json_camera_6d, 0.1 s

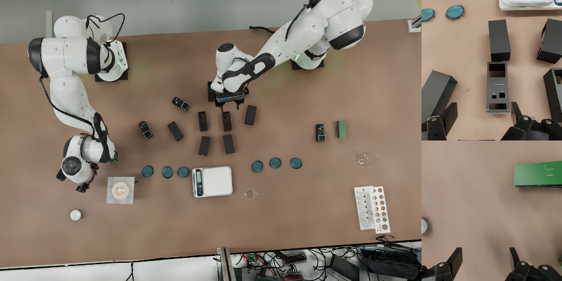R -578 193 1420, -18 28 94, 37 -87 33, 68. L 95 -156 1461, 9 62 78, -99 14 1, 74. Camera 1525, 0 -11 -99
{"right": {"position": [-0.578, 0.193, 1.420], "rotation": [-0.913, -0.405, -0.049, 0.368, -0.869, 0.331], "gripper": 0.068}, "left": {"position": [0.095, -0.156, 1.461], "rotation": [0.102, 0.775, -0.624, -0.991, 0.137, 0.008], "gripper": 0.074}}

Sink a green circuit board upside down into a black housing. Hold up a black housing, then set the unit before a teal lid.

{"right": {"position": [-0.554, 0.155, 1.416], "rotation": [-0.801, -0.599, -0.008, 0.578, -0.776, 0.253], "gripper": 0.068}, "left": {"position": [0.078, -0.161, 1.467], "rotation": [0.106, 0.742, -0.662, -0.992, 0.126, -0.018], "gripper": 0.074}}
